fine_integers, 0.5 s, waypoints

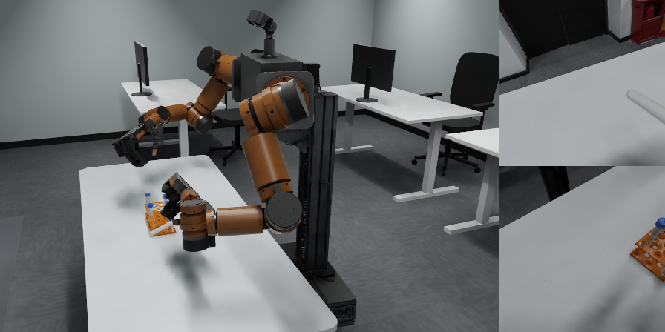R 530 -132 232, -54 39 -74, -84 -28 46, 42, tips -96 -76 147, -98 -118 152, -75 -136 149, -37 -90 43, -19 -109 35. L 468 290 139, 58 2 -81, 39 -88 26, 19, tips -96 80 143, -92 109 145, -58 111 138, -37 91 42, -19 109 35. Base. Head 0 60. Camera 546 1802 886, -22 -91 -34, -97 23 0
52961,-13239,23184,22207,-18513,-11038,4216,-9637,-7609,14673,-9825,-11843,15183,-7492,-13639,14891,-3685,-8999,4301,-1866,-10900,3521,46807,28970,13895,27878,7025,9002,1945,-9622,8001,14286,-9203,10901,14491,-5801,11091,13815,-3720,9069,4200,-1861,10910,3470,0,0,0,2,10462

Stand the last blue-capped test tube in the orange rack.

52869,-13247,23122,22205,-18496,-11041,4120,-9659,-7684,14599,-9886,-11929,15216,-7527,-13690,14905,-3698,-9016,4300,-1892,-10927,3496,51988,20534,15895,24864,14455,61,1789,-9622,7989,14299,-9199,10893,14486,-5800,11094,13825,-3707,9072,4249,-1865,10918,3476,1,2,7,-2,10411
